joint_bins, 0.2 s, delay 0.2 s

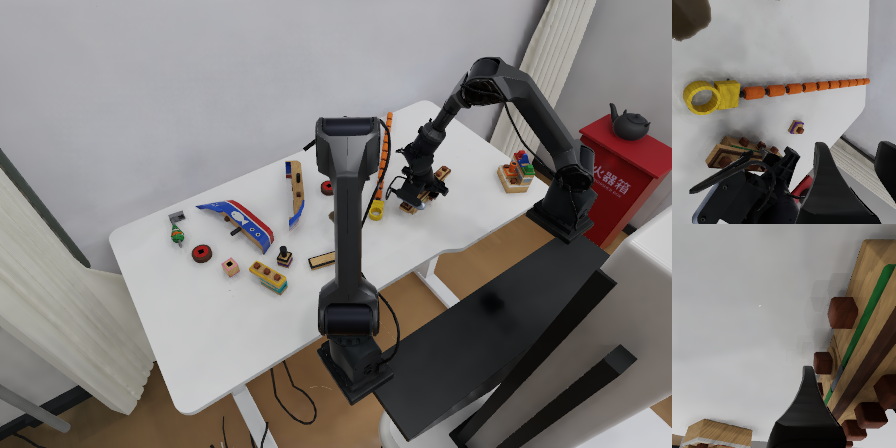R joints 32 138 -64 -45 38 -31, 309 -215 36, 9 -44 -90, 97 23 -2, 50. L joints -34 122 -76 -60 12 -36, 393 -43 198, 38 -54 -75, 70 -36 62, 37. Camera -257 508 932, 53 -37 -77, -57 -82 0

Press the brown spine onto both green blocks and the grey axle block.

128 128 126 129 129 127 105 128 128 128 128 128 128 74
